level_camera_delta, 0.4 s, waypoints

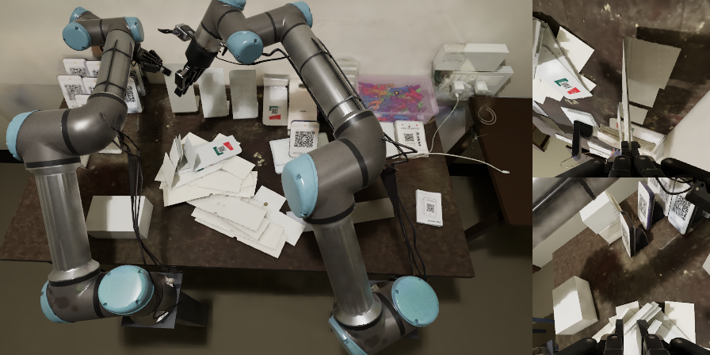R -264 733 675, -56 79 -23, 34 48 81, 17. L -371 858 882, 80 58 -18, -3 33 95, 3. Camera 1055, -1 89 46, 100 1 0

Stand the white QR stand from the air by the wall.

R500500500500500500501 L502504500500500500497
